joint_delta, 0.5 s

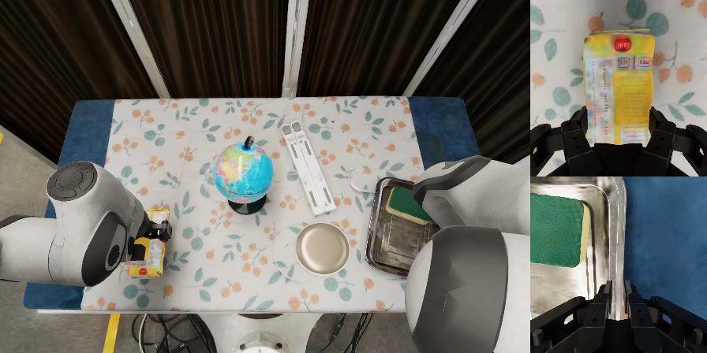R joints 27 19 -50 -148 38 156 -85, 373 -463 36, -1 0 -100, -28 -96 0, 13. L joints -19 -6 19 -163 5 156 129, 364 244 82, 0 0 -100, -2 100 0, 62. Camera 173 -35 845, 41 1 -91, 0 -100 -1

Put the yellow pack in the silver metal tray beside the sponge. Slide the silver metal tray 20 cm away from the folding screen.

R501498499498497501496519 L489496475495496501442460
